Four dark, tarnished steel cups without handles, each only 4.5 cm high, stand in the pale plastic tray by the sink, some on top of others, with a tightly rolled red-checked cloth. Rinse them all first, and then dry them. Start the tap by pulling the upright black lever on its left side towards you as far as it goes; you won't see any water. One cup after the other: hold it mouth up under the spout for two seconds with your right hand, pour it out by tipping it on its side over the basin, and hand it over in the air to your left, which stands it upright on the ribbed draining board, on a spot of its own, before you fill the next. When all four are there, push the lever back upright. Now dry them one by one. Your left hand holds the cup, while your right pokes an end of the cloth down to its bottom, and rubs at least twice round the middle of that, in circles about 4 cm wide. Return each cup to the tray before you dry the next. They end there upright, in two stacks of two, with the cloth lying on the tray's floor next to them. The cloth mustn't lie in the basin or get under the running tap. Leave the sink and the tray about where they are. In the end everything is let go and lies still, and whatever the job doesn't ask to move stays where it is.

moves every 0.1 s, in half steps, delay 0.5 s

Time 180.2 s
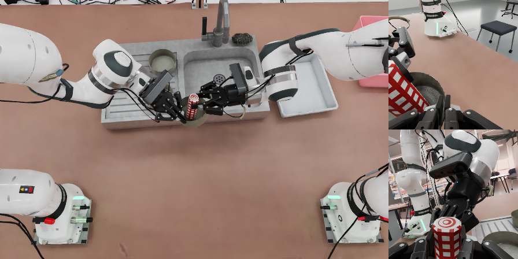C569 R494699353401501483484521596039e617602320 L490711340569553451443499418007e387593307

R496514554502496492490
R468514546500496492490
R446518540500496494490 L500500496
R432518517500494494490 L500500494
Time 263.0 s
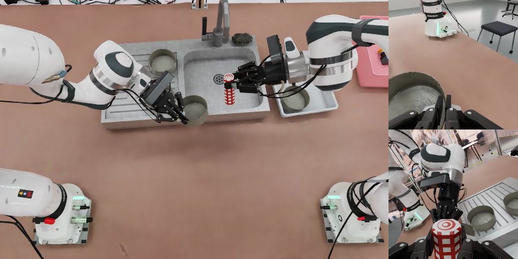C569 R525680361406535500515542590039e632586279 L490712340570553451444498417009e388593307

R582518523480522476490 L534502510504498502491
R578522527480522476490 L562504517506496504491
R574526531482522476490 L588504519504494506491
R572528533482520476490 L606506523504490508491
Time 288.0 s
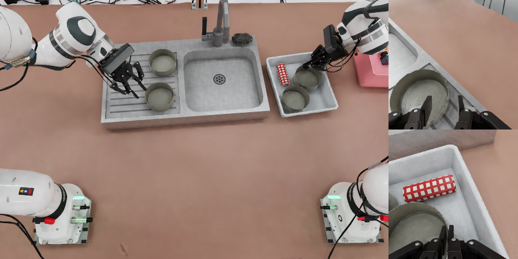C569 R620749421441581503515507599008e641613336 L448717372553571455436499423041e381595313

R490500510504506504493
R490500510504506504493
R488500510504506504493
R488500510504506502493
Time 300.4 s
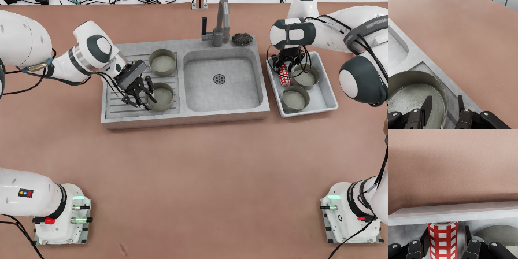C569 R599757420507598481599495510051e607622335 L456731366552572455437498422041e385598318

R486506504502504510500 L500496504
R486506504502504510500 L500496504
R486506504502504510500 L500496504
R486506504502504510500 L500496504
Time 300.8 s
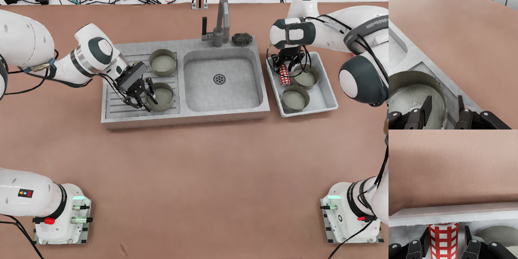C569 R599756421507598482599495510051e607622335 L456733365553572455436498423041e385599320

R488504504502502510500 L500496504
R494504502500500506500 L500496504
L500496504
L500496502
R496500498
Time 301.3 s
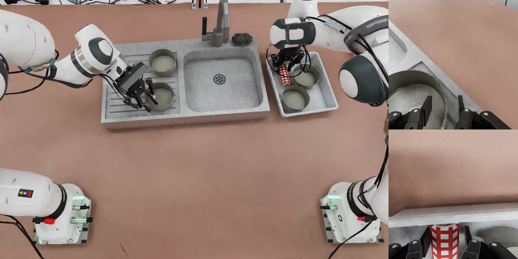C569 R598757421505598482600497509051e607622335 L456733365553571455436498423041e385599320

R496500498
hold
hold
hold
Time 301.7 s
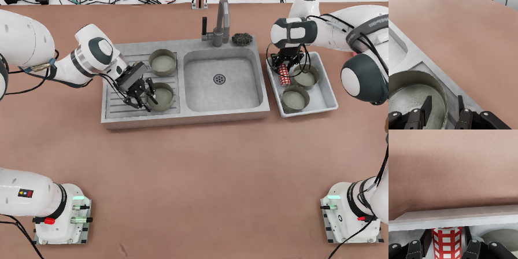C569 R597757422503598482600498508051e608622336 L456733365553572455437499423041e385599320

R500498500500498502460 L500498498500500500460
R500498500500500502460 L500498498500500500460
R502498500500500502460 L498498498500500500460
R502498500500500500462 L498498500500500500475
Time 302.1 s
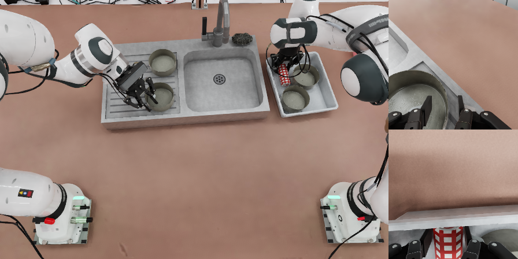C569 R597757421503598482600499508051e608622336 L456733365553572455437499423041e385599320

R502498500500500500462 L498498500500500500491
R502498500500500500462 L498498498500500500491
R502498500 L500498498500500500491
R502498500
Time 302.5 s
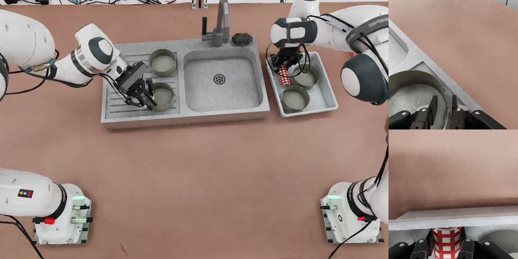C569 R597757421502598482600500509039e608622336 L456733365553572455437499423010e385599320

R502498500
R502498500
R502498500
R502482498 L500482498
R502464498 L500464498
R504422496 L510430490498500498491
R506382492 L520398482
R508362486 L530402472496496496491
R512358482500498498490 L538420464494494496491
R514370478 L542444454494494496491
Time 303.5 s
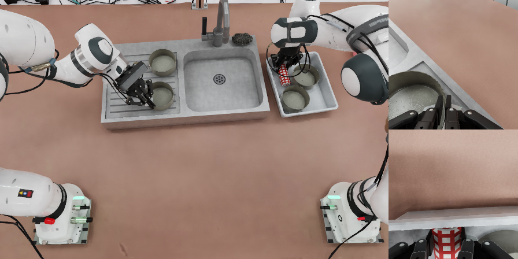C569 R597756422501598483600500509039e609621335 L457732366554571455437499423009e385598318

R510386462504494502490 L544468446492494496491
R504400446508488508490 L545480442490494496491
R503418438510486510490 L540484448490496496491
R495430424516480520490 L546484448490494496491
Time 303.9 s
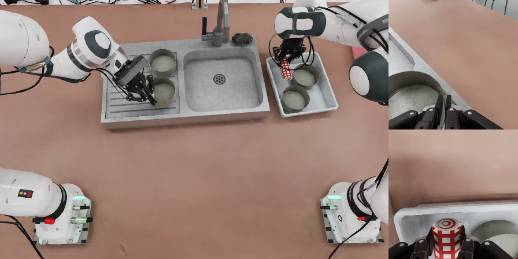C569 R596742424499599483600503509039e611616332 L461721365557569455437501422009e385596314

R483438414520476528490 L554480446492494494491
R473444404524474536490 L561480439490492492491
R469442396524472538490 L565480435492494492491
R473440394526472540490 L565482435492494492491
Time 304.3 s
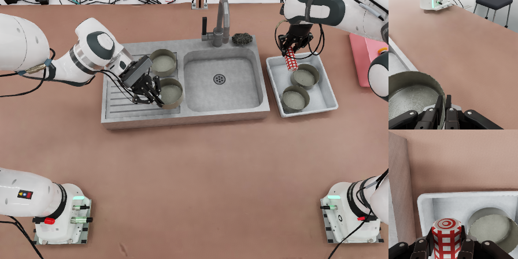C569 R596725422494599487599508514039e616605323 L470717357561564453438500421009e386594310

R473438396526472540490 L563482437494494492491
R475438398526472540490 L554484446496494494491
R475440400526472540490 L544488454498494496491
R473440402526472540490 L522492470
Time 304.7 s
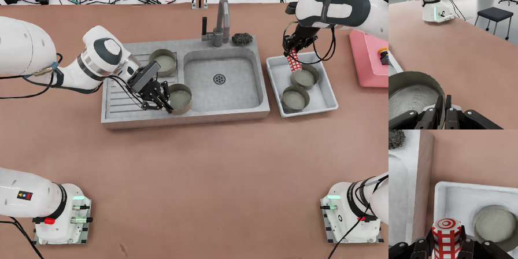C569 R592719415481598496594520527039e622597313 L479715350565558451441499420009e388594310

R473442404526472540490 L506494482
R473442406526472540490 L494494492
R473442406526472540490 L492494496
R469440406526472540490 L492494496
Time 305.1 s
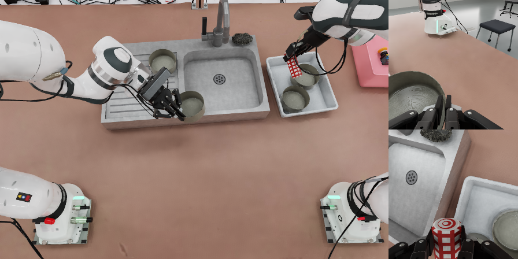C569 R587711404460592504583534544039e629590300 L490713342569552450443498418009e390594308

R465440406524472542490 L492494496
R457440408524472542490 L494496496
R449440410524470542490 L494496496
R437444415524470542490 L494496496
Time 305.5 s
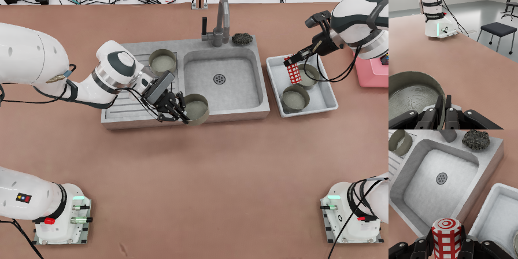C569 R582702393439579509565542563039e636587288 L491712341570552451443498418009e390594308

R427446419524470542490 L494496496
R419452423522472542490 L494496496
R417456427520472540490 L494496496
R415458431520472540490 L494496496
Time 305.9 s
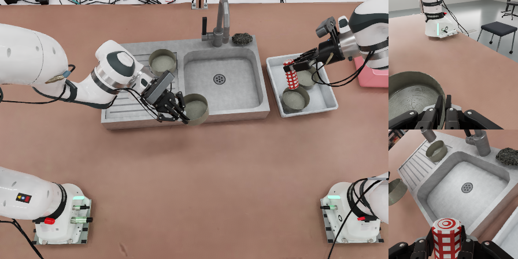C569 R576695383424564508545544577039e640586281 L491712341570552451443499418009e390593307

R415460435520472538490 L496496498
R417464439520472538490 L496498500
R418472443518472538490
R416478447518474536490
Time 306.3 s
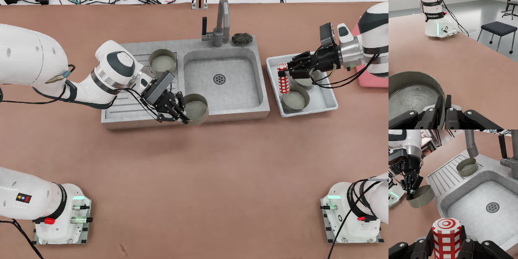C569 R565688374411546503524540588039e642586279 L491712340570553451443499418009e390593307

R414484451516474534490
R410488461514478528490
R404488469510480524490
R398492479508484516490
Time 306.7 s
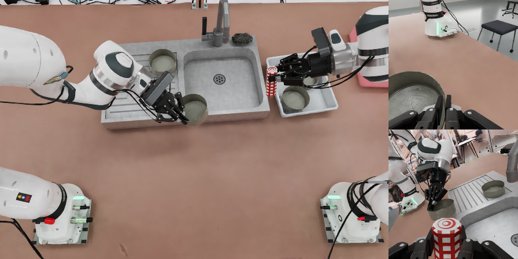C569 R554681367405530496506532594039e641586280 L490712340570553452444499417009e390593306

R394494483506486512490
R392496487502488508490
R392498489500490506490
R394502493498492504490
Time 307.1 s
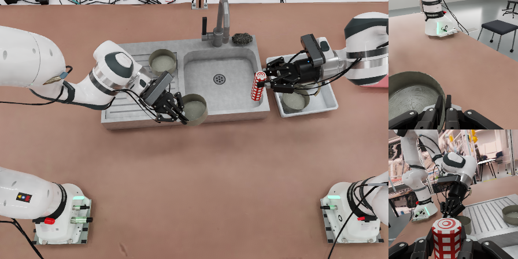C569 R543678361402515488492522597039e637586285 L490712340570553452444499417009e389592305

R394506497
R394510501
R392512501
R392514501
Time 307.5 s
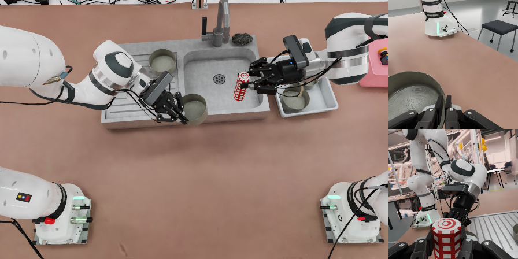C569 R528675359402509484486518597039e631588290 L490712340570553452444499417009e389592305

R390518499
R404540495496498496490
R416560493496498496490
R442556493496498496490
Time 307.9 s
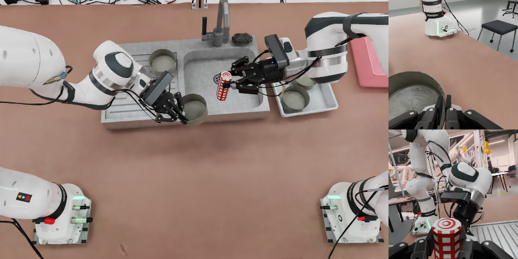C569 R514674359402507483484517597039e624589294 L490712340570553452444499417009e389592305

R462564492
R476564492
R482550490
R484546486
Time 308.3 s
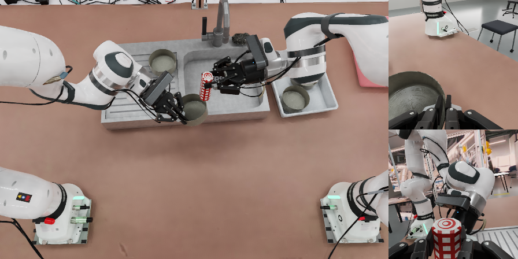C569 R501676359402508482484517597039e618592298 L490712340570553452444499417009e389592305

R484538484
R486530484
R486528486
R488526486
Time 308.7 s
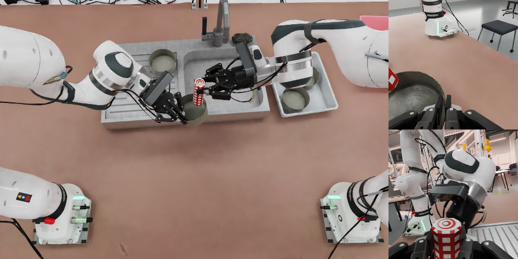C569 R498686359402509483484517597039e612595302 L490712340570553452444499417009e389592305

R488526486
R488522486
R488522486
R486522486
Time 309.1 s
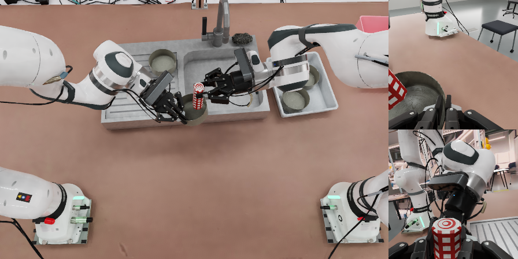C569 R497690358402509483484517597039e611596304 L490712340570553452444499417009e389593306

R486522486
R488518486
R488514488
R488508488
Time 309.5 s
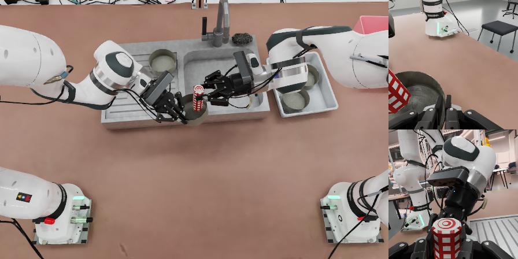C569 R497692358402509483484517597039e609597305 L490712340570553452444499417009e390593306

R488506490
R490506490
R490506488
R490506488
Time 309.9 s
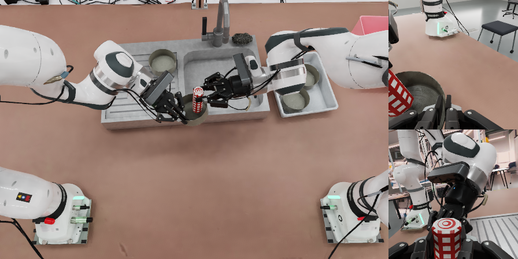C569 R497694357402509483484517597039e609598306 L490712340570553452444499417009e390593306

R490506488
R490506488
R490506488
R492506490
R492506492
R496504496
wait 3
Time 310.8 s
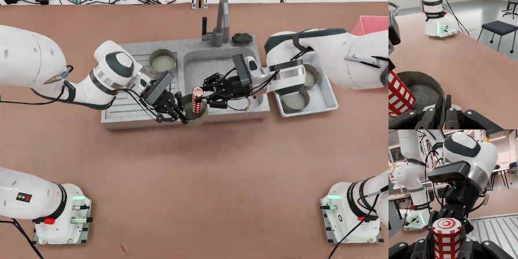C569 R496695356402509482484518597039e608598306 L490712340570553452444499417009e390593306

hold
R498516512494502502490
R496536522490502504490
R508536530492502504490
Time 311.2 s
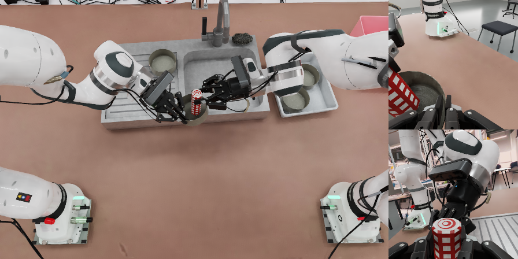C569 R496695356402509482483518597039e607599307 L490712340570553452444499417009e390593306

R522530538494500504490
R532514524
R540506506
R534500478
R530496456
R518496444
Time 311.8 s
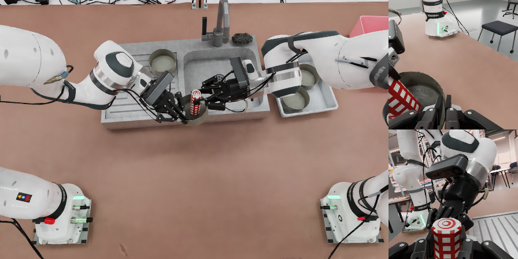C569 R495698358402506482483521596039e605600309 L490712340570553452444499417009e390593306

R507494438
R493496442 L498498504
R484500452 L498498504
R478504472502502494490 L498498504
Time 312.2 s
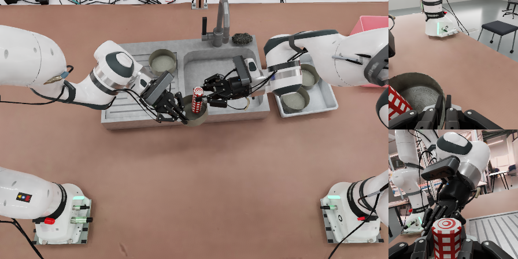C569 R497699359402504482484522596039e605601310 L491712340570553452444499417009e390593306

R476508490502502494490 L498498504
R480512510502502494490 L500498504
R482514526502500494490
R492516540
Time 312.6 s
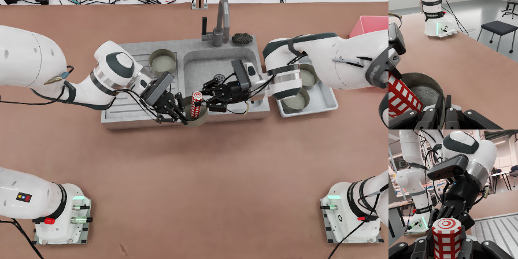C569 R495698354402503481482522596039e605601309 L490712340570553452444499417009e390593306

R502518548
R520516546
R534512542
R548506524
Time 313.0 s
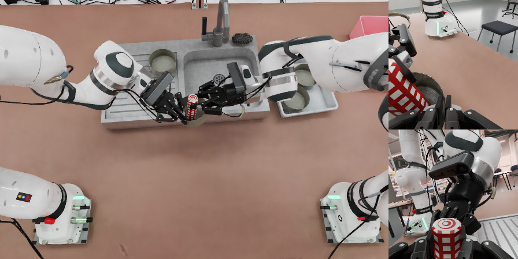C569 R491698354402504482483521596039e603602309 L490712340570553452444499417009e390593306

R556500508498496496490
R554496486498496496490
R554494468498496496490
R546490448498496494490
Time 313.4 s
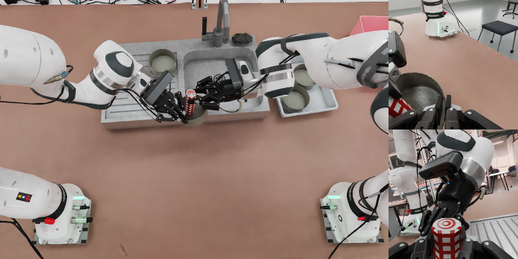C569 R491700360401504484485521597039e603603311 L490712341570553452444499417009e390593306

R541488436498496494490
R529490430500496494490
R515490428500496494490
R497496438502496494490
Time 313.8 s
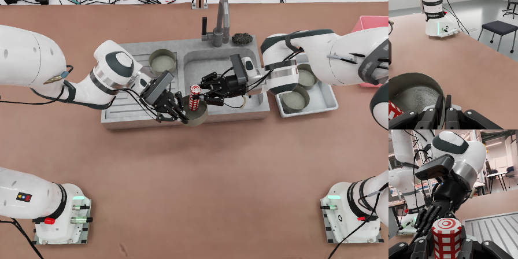C569 R495700363401503484485521597039e604603312 L491712340570553452444499417009e390593306

R484500450502498494490
R478506472502500494490
R474510490502500494490
R478514510504500494490
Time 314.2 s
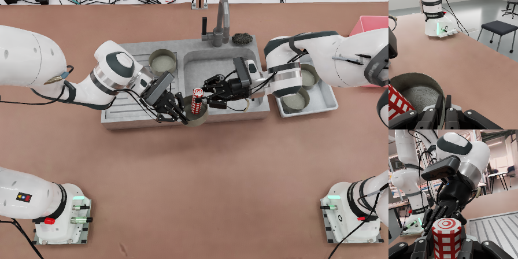C569 R497698357401503483484522596039e605601310 L491712340570553452444499417009e390593306

R480516528504500494490
R492518542
R502518548
R520516546
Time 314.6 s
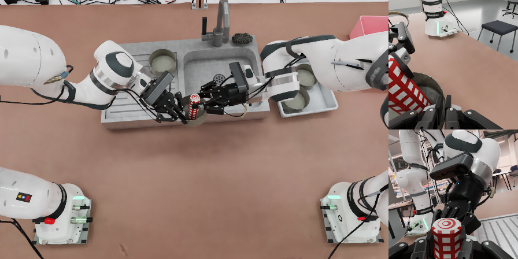C569 R493698353402503482483523596039e604601309 L490712340570553452444499417009e390593306

R534510542
R546504524
R554500508498496496490
R554496486496496496490
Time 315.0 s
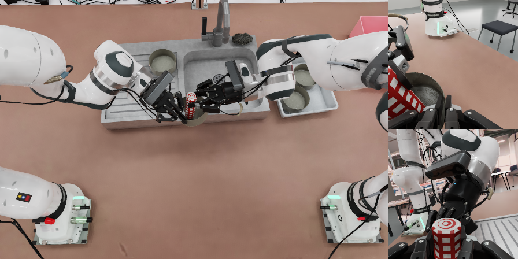C569 R490699357402504483484521597039e603602310 L490712341570553452444499417009e390593306

R554492466496496496490
R546488448496496496490
R541486436498496494490
R529488432500496494490 L496498504
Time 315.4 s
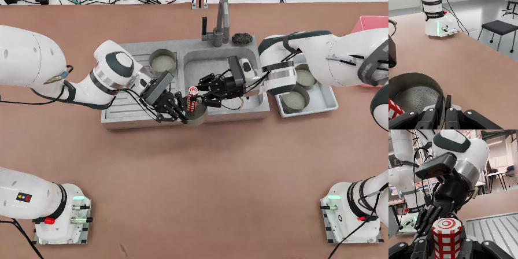C569 R494700362401505484485520597039e603603312 L490712340570553452444499417009e390593306

R513490428500496494490 L496498504
R497494438502496494490 L496498504
R484500452502498494490 L496498504
R478504474502500494490 L498498504
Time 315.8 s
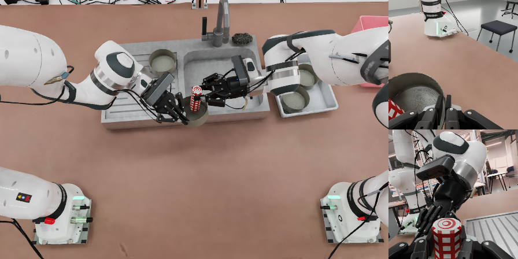C569 R496699361401503484485522597039e605602312 L491712340569553451443499418009e390593306

R474508490502500494490 L498498504
R478512512502500494490
R480516530
R490518542
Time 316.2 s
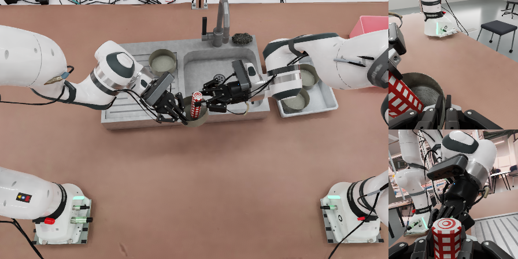C569 R495698354402503482483522596039e605601309 L491712340569553451443499418009e390593306

R502518548
R520516546
R536512542
R548506524
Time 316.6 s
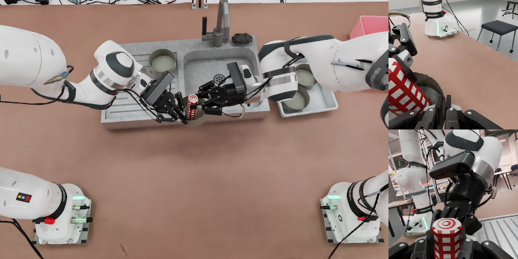C569 R491698354402504482483521596039e604602310 L490712340570553452444499417009e390593306

R554500508
R554496486498496496490
R554492468498496496490
R540484462498496496490
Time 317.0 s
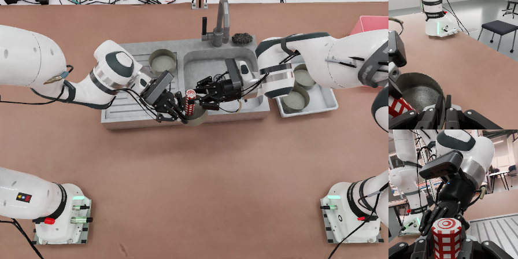C569 R491700360401504484485521597039e603603312 L490712341570553452444499417009e390593306

R528474464500496494490
R516444470500496494490
R504416476500496494490
R510394486500496494490
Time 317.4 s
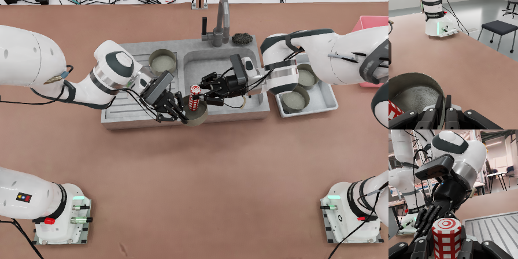C569 R495700362401503484485521597039e604603312 L490712340570553452444499417009e390593306

R520382494500496492490
R528400496500496492490
R532422498500496490490
R532456494500498492490
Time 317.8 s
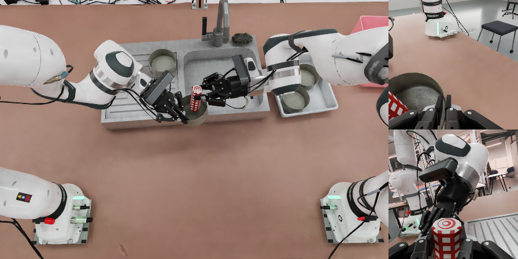C569 R495693361401502484485522596039e607600309 L490712341570553452444499417009e390593306

R530482492500498492490
R528498490500498492490
R528504488500498492490
R528504488500498492490
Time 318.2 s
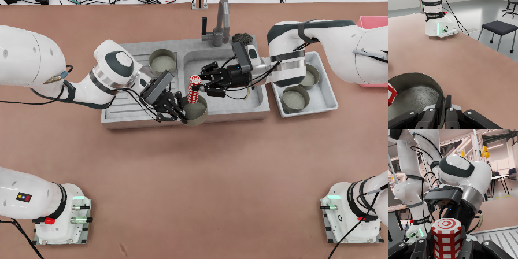C569 R494680362402502483484521596039e611596305 L490712340570553452444499417009e390593306

R526502490500498492490
R526502490500498492490
R526500490500498492490
R526500490500498492490
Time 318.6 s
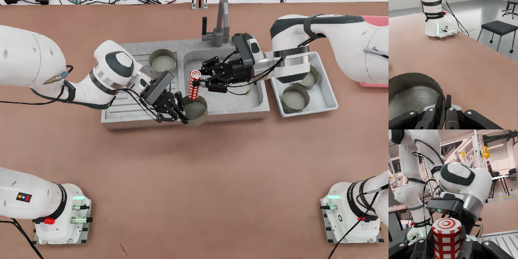C569 R495677363402503483484521596039e613595303 L490712340570553452444499417009e390593306

R526500490500498492490
R526500490500498492490
R526500490500498492490
R524496490
R518492492
R512492494
R506496494
R502498496
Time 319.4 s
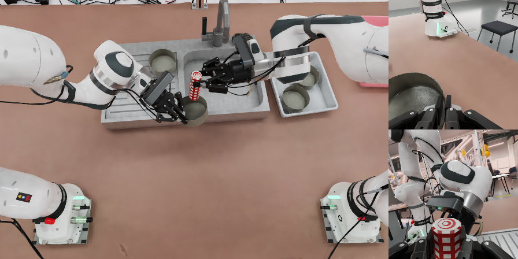C569 R496679362402505482484521596039e613595303 L490712340570553452444499417009e390593306

hold
hold
hold
R514500496496502496490
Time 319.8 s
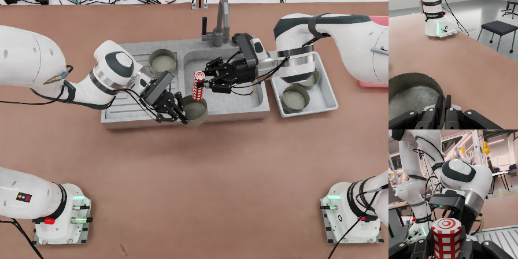C569 R498678362402506482484521596039e615594301 L490712340570553452444499417009e390593306

R528500496494506492490
R556500494490512484490
R578496491486516478490
R596492487484518474490
R604486485482520474490
R604486483482520474490
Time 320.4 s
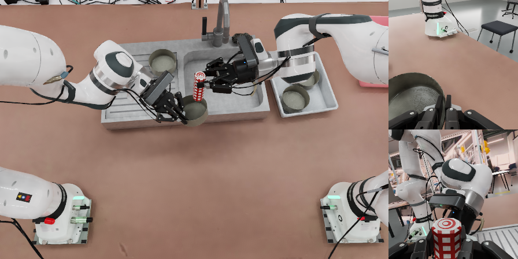C569 R499678362402507483485523596039e617593300 L490712340570553452444499417009e390593306

R604488483482520474490
R600492483482520474490
R600494485482520474490
R598496491482520474490
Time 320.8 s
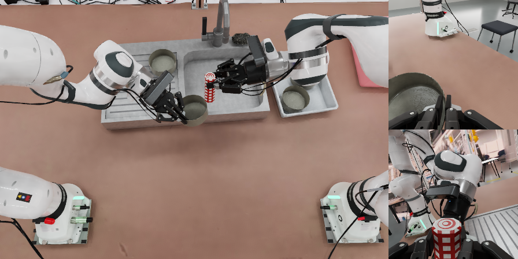C569 R510680362402520490497532595039e624589292 L490712340570553452444499417009e390593306

R596498495482520474490
R594504503482520474490
R590508509482522474490
R586516517482522474490 L516502504
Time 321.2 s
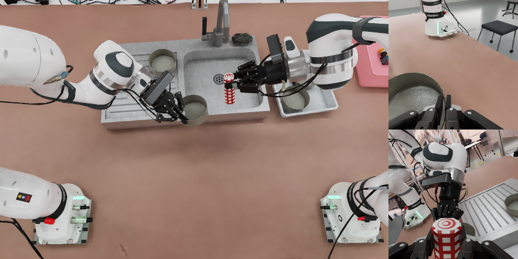C569 R525680361406534498512540591039e634586281 L490712340570553452444499417009e390593306

R582520521482520474490 L532502508502498502491
R576524525482520474490 L560504515504496504491
R574528531482520474490 L584504523504494506491
R572530533482520474490 L602506527504492506491
